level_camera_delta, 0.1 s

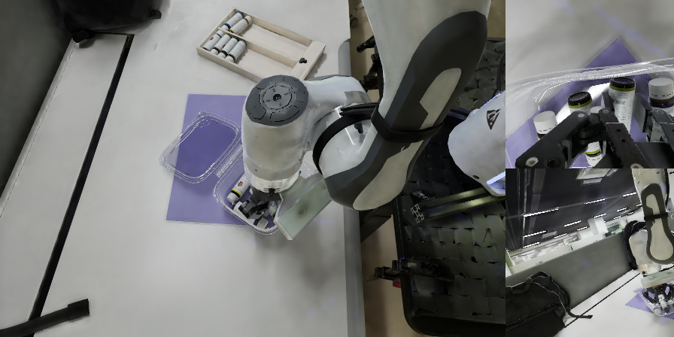R 26 648 238, 0 100 0, -74 0 -67, 27. Camera 668, -1 90 45, 100 1 0

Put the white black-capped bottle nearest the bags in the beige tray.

R500500500500500500501
